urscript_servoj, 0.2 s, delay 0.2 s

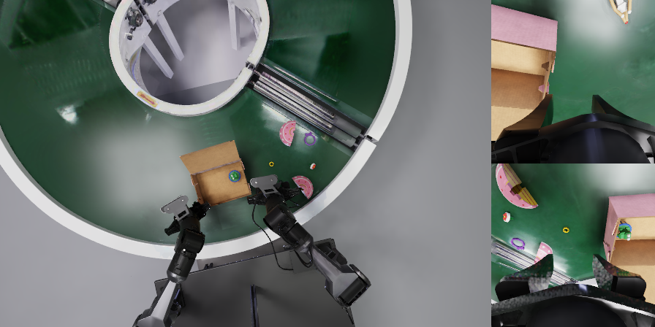R joints 33 92 -79 -14 68 37, 326 -165 176, 35 -8 -93, 6 100 -6, 54. L joints -37 96 -82 17 70 -60, 322 120 160, 41 19 -89, -31 95 6, 42. Camera 380 -85 1189, 4 -2 -100, -26 -97 1
servoj([0.5734, 1.6068, -1.3747, -0.2366, 1.1854, 0.6389]) # right
rq_move(92) # right
servoj([-0.6516, 1.6841, -1.4262, 0.3000, 1.2154, -1.0399]) # left
rq_move(129) # left

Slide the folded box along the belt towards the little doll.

servoj([0.3840, 1.5052, -1.2075, -0.0776, 1.1166, 0.2324]) # right
rq_move(72) # right
servoj([-0.6113, 1.7903, -1.4853, 0.2804, 1.0667, -0.8490]) # left
rq_move(145) # left
